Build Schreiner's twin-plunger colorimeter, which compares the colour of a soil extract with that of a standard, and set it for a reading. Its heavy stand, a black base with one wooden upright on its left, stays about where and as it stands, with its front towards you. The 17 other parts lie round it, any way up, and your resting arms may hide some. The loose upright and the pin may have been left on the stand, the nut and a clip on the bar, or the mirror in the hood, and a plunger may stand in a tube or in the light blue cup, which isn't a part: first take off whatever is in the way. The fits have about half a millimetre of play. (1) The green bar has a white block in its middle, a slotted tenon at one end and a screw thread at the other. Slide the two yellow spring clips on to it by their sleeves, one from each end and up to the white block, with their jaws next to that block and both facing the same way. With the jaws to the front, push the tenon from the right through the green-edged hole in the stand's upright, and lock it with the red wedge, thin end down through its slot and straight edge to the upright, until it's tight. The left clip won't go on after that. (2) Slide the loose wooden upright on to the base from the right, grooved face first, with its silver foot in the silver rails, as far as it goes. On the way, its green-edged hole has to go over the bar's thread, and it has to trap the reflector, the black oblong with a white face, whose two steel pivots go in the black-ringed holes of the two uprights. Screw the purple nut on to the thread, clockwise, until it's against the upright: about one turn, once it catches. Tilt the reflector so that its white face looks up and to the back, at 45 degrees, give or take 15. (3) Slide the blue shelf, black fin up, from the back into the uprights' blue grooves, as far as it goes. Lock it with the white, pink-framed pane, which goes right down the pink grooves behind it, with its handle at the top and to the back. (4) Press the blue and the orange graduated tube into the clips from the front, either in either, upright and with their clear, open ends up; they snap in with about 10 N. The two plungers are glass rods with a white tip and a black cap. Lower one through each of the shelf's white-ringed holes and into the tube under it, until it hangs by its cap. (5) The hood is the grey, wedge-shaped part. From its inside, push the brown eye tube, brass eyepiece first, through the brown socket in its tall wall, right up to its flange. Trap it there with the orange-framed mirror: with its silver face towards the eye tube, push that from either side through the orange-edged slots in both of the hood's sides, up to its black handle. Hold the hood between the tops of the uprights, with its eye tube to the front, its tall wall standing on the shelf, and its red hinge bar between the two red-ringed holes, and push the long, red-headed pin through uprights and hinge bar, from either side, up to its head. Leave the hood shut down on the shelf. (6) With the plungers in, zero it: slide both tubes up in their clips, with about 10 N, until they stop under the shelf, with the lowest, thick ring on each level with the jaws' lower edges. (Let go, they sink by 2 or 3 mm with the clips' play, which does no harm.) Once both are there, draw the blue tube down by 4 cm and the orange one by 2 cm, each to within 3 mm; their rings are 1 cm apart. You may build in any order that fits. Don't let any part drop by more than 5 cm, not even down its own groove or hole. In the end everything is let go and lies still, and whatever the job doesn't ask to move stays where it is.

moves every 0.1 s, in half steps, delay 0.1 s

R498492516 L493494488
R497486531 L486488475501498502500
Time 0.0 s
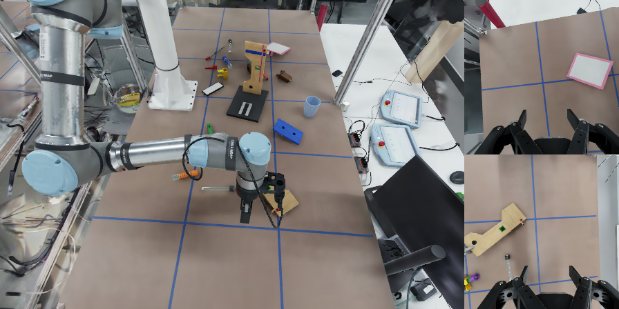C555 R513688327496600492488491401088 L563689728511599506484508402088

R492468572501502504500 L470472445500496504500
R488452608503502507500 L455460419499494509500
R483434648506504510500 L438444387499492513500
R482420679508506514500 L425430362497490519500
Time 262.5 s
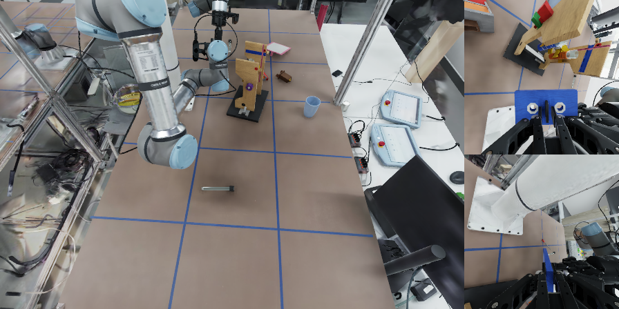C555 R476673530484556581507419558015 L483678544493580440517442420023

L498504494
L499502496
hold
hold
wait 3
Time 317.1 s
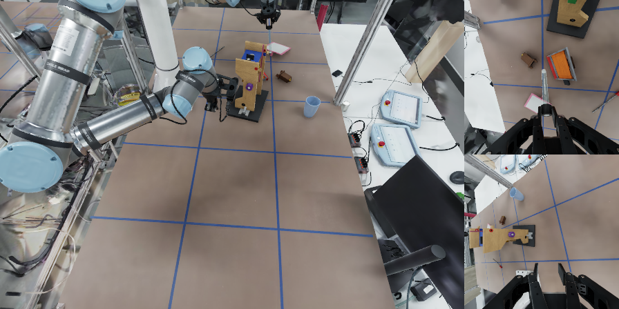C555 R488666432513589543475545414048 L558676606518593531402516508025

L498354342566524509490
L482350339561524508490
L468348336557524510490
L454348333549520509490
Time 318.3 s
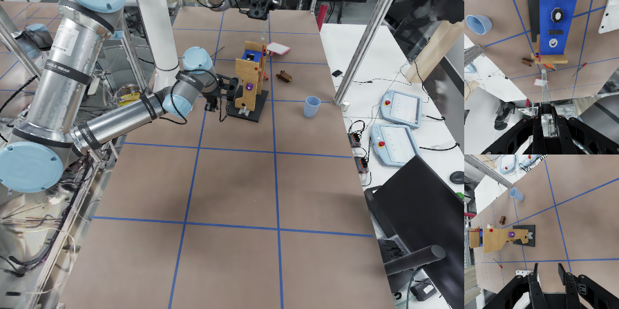C555 R488666432513589543475545414048 L541628547522570568405500531025

L419524403
L441556433
L460576453
L476576473
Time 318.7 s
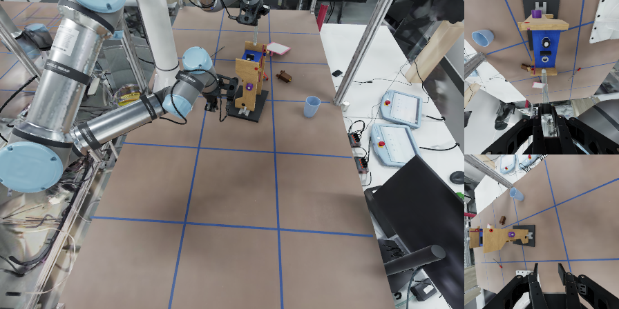C555 R488666432513589543475545414048 L531629534521570568405499531025

L486572486
L493554494
L497536497
L497520499
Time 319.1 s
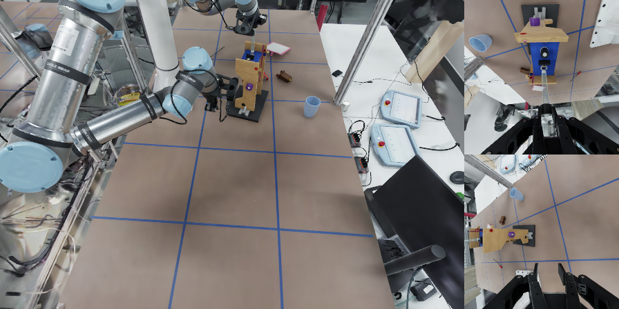C555 R488666432513589543475545414048 L529637532522570568405500531025

L498510501
L498506501
hold
hold
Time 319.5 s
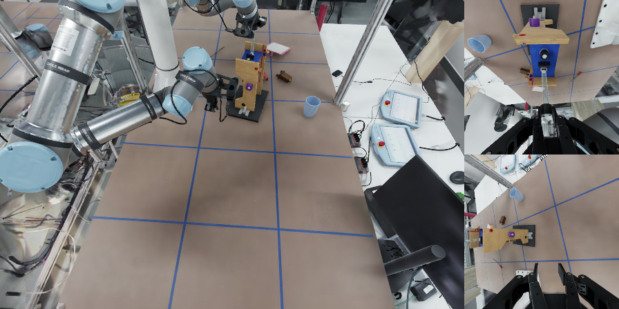C555 R488666432513589543475545414048 L528639532522570568405500531025

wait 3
L503502501
L503506503
L503510503
L503512503
L501512504
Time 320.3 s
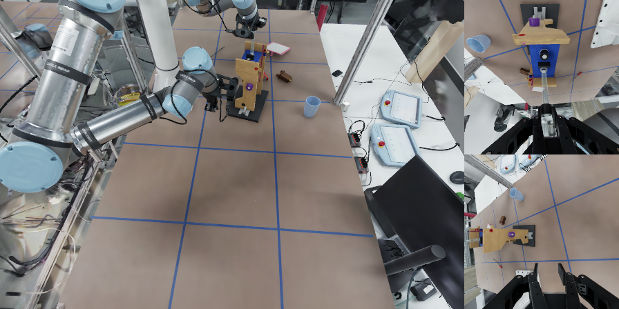C555 R488666432513589543475545414048 L528640532521570568405500531025

L501512502
L501514502
L500518500
L500522500
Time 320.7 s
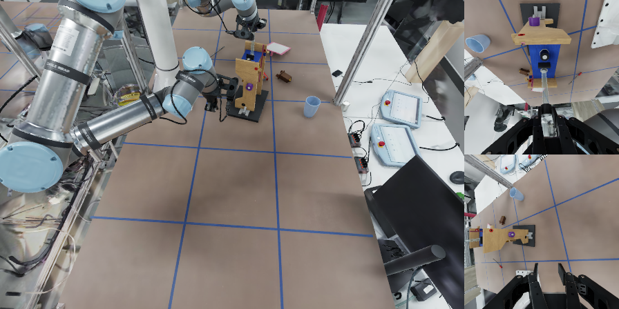C555 R488666432513589543475545414048 L529641532521570568405500531025

L500526500
L500530500
L500532500
L500532500
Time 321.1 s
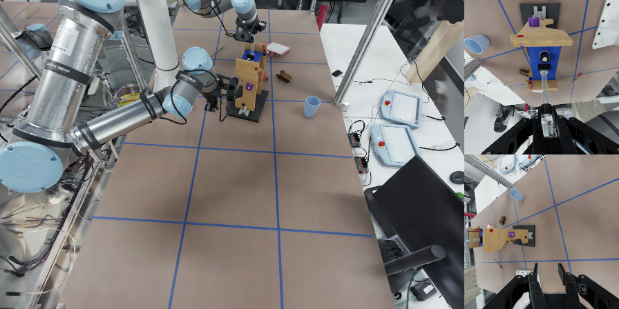C555 R488666432513589543475545414048 L529644532522570568405500531025

L500532500
L502534499
L502534499
L502534499
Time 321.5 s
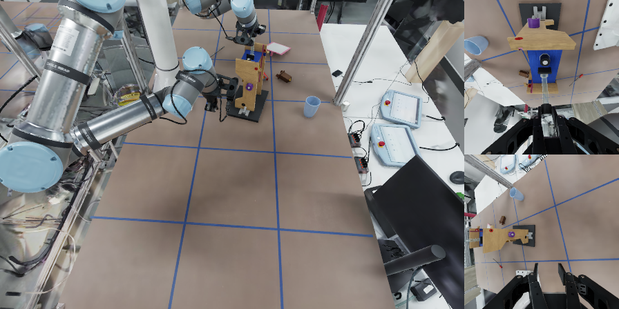C555 R488666432513589543475545414048 L529648532522570568405500531025

L500534500
L500534500
L500534500
L500534500
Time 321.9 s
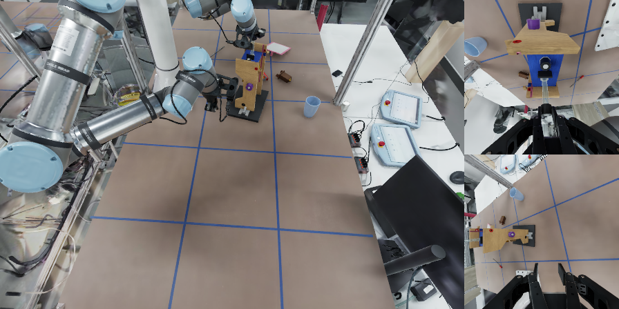C555 R488666432513589543475545414048 L529652532522570568405500531025

L500534500
L500534500
L500534500
L501534502
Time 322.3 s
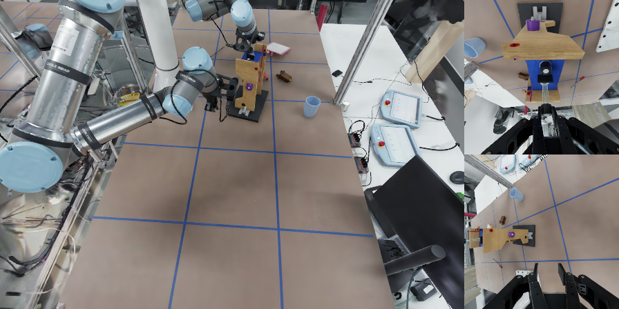C555 R488666432513589543475545414048 L529656532522570568405500531025

L501534502
L501534502
L500534500
L500534500
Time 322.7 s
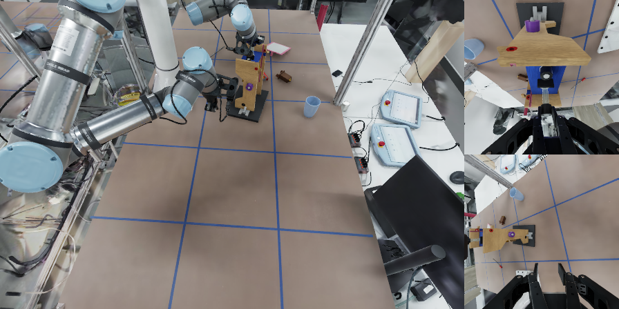C555 R488666432513589543475545414048 L529660533522570568405500531025

L500534500
L500534500
L500534500
L500534500
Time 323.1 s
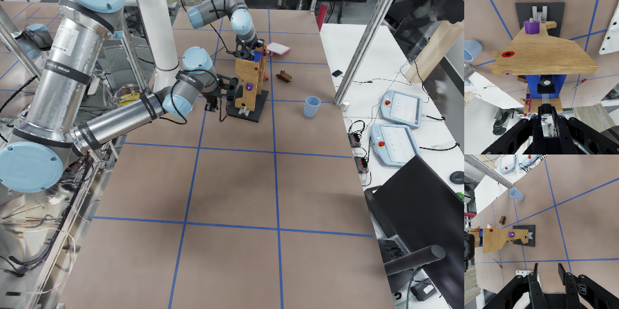C555 R488666432513589543475545414048 L529664533522570568405500531025

L502534499
L502534499
L500534500
L500532500
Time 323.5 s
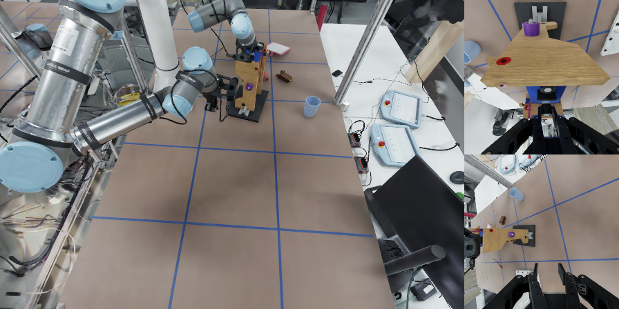C555 R488666432513589543475545414048 L529668533522570568405500531025

L500532500
L500528500
L500524500
L500518500
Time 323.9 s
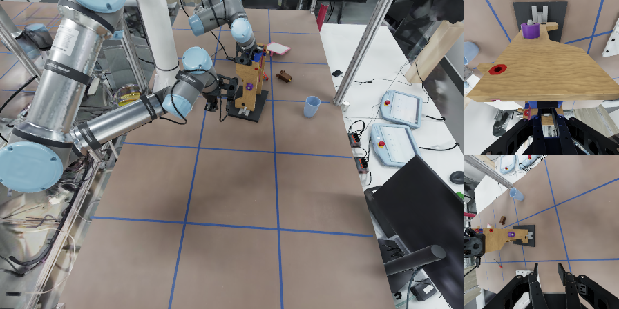C555 R488666432513589543475545414048 L529671533522570568405500531025

L500512500
L500506500
hold
hold
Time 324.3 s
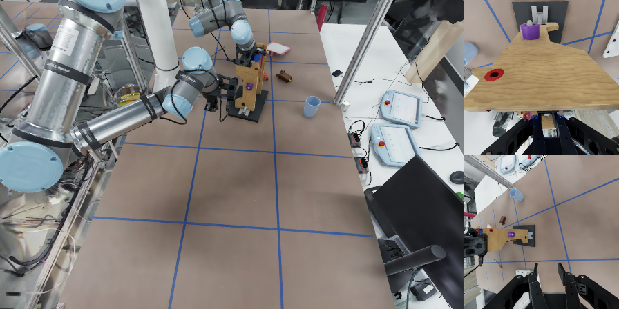C555 R488666432513589543475545414048 L529673533522570568405500531025

hold
L500502500500500500522
L500502500500500500522
L500502500500500500522
L500502500500500500522
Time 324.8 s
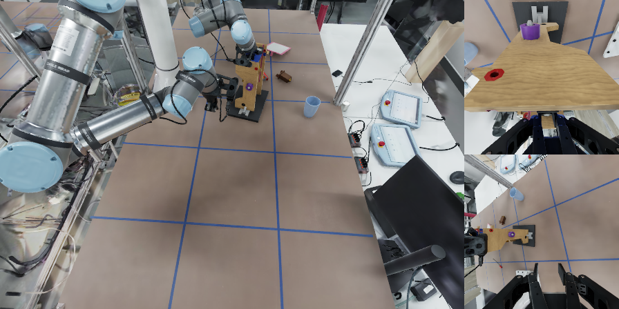C555 R488666432513589543475545414048 L529673533522570568405500531028

L501500502502500499516
hold
hold
hold
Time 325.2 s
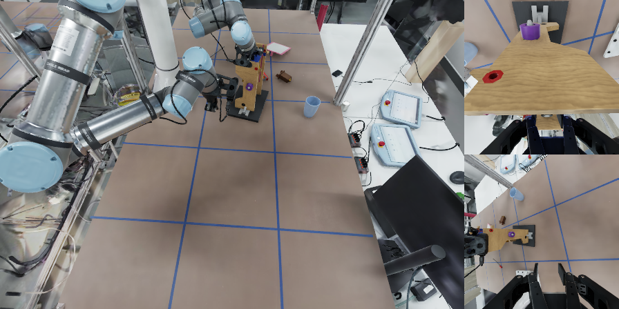C555 R488666432513589543475545414048 L529673533522570568405500531047

hold
hold
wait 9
R504504516500496500485 L496490489
R508506531500494500485 L492478480
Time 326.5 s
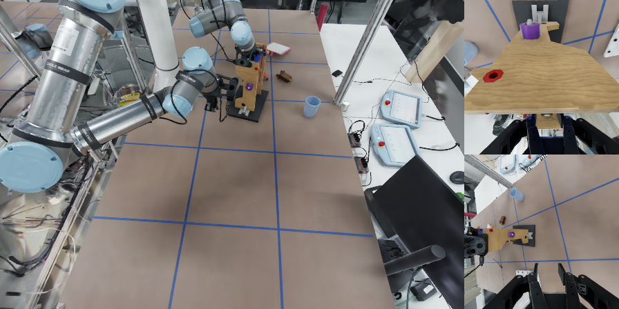C555 R488666432513589543475545414048 L529673533522570568405500531047

R520510572497488499485 L487460460
R531514606497482497490 L481444447498498501500
R542510647494472496500 L475434454491488499500
R550502676493462494500 L473428463487476499500
